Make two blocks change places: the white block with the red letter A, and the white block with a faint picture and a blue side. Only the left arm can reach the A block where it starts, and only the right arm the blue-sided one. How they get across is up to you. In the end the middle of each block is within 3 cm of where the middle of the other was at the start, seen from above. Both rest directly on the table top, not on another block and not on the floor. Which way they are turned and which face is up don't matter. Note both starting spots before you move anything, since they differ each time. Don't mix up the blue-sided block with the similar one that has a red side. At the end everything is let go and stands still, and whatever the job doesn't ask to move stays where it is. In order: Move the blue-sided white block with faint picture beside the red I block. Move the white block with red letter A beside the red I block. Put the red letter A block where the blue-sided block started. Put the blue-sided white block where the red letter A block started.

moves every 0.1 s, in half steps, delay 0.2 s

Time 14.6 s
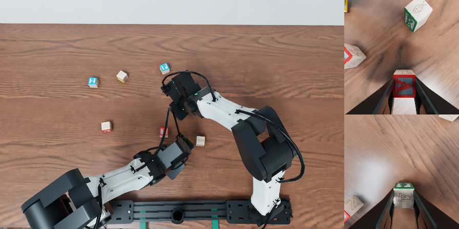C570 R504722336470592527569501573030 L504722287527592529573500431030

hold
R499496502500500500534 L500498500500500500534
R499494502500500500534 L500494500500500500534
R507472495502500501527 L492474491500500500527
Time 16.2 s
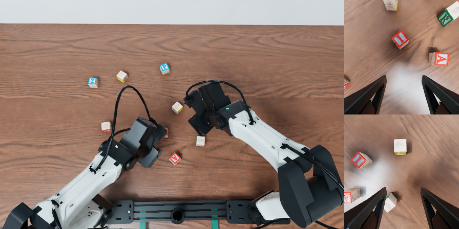C570 R525708317473592527571500571063 L480709297522593530577502436063

R500488424502496504500 L522482586505514491500
R477494423 L542482588505512491500
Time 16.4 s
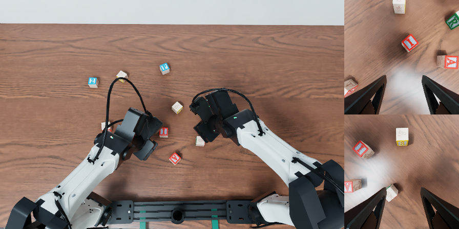C570 R528708311472592527570500571063 L478710303522593528576501435063

R466498426 L548484585505508491500
R460500433 L556486583505506491500
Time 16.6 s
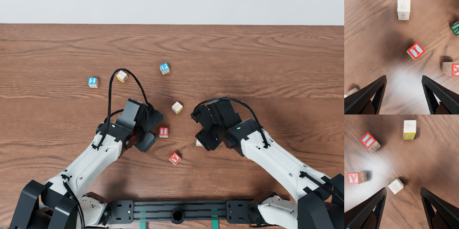C570 R526708304470592526567501574063 L480710309524593527574501433063

R458500441503508502500 L562488577504504493500
R473494471505512503500 L548484553504504493500
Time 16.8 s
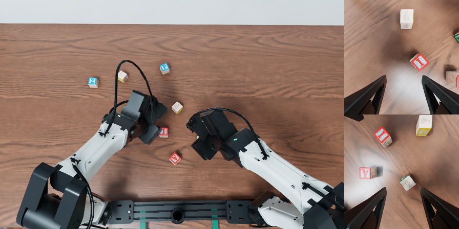C570 R522709297470592524566501576063 L483711316524593528574501433063

R476496477503512502500 L549484547504502493500
R474494481503512502500 L546484545504500493500
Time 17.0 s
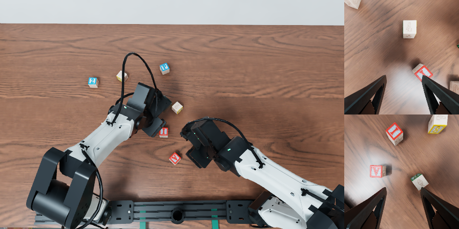C570 R518710292470592524565501576063 L487712320524593527573501432063

R471496474503508502500 L549486547504500493500
R481498485503508502500 L537488535503500495500
